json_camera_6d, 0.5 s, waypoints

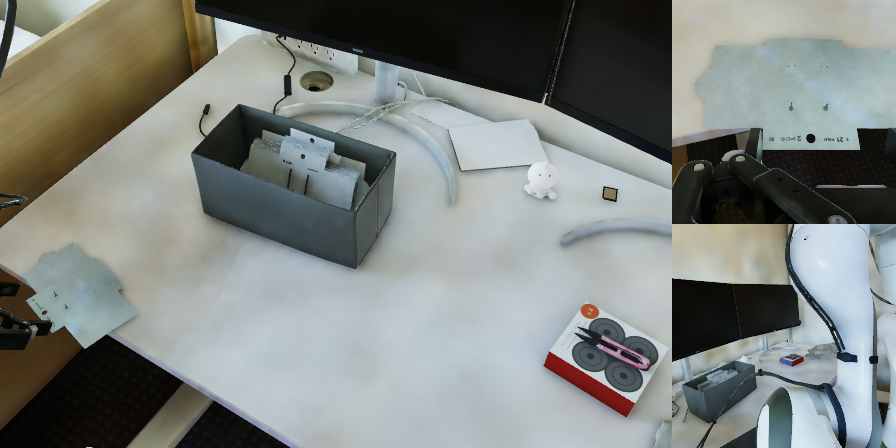R -437 121 1079, 54 7 84, 69 54 -49, 88. Camera 915, 0 -67 -74
{"arm": {"position": [-0.437, 0.121, 1.079], "rotation": [0.486, -0.841, -0.239, 0.688, 0.536, -0.489], "gripper": 0.088}}

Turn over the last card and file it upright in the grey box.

{"arm": {"position": [-0.434, 0.119, 1.094], "rotation": [0.208, -0.790, -0.577, 0.675, 0.543, -0.499], "gripper": 0.088}}
